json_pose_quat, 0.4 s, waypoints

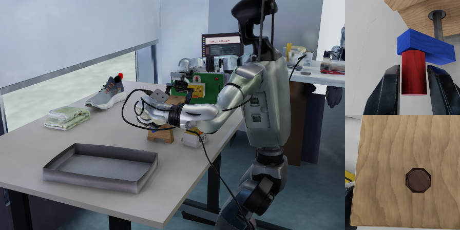R 337 -51 89, -12 65 -75, 98 18 1, 73. L 313 205 100, 44 -69 -58, -87 -15 -48, 18. Camera -339 1240 549, 45 -83 -33, -88 -47 0
{"right": {"position": [0.337, -0.051, 0.089], "rotation": [0.272, -0.596, -0.720, -0.230], "gripper": 0.073}, "left": {"position": [0.313, 0.205, 0.100], "rotation": [0.087, 0.609, -0.647, 0.451], "gripper": 0.018}}

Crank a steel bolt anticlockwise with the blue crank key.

{"right": {"position": [0.338, -0.056, 0.085], "rotation": [0.262, -0.605, -0.717, -0.226], "gripper": 0.033}, "left": {"position": [0.324, 0.202, 0.092], "rotation": [0.087, 0.605, -0.649, 0.453], "gripper": 0.000}}
